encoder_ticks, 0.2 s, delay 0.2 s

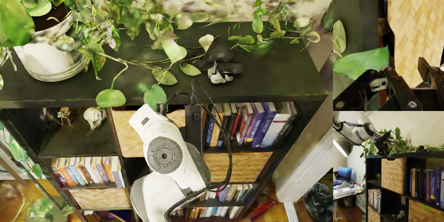R joints 18 -32 -6 -140 -27 151 -58, 538 84 355, 71 -3 -70, -70 3 -71, 39. Camera 41 106 1076, 60 -4 -80, -7 -100 0
2250,1679,1979,455,1740,3764,1383,39

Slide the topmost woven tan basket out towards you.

2256,1689,1970,468,1739,3770,1370,39
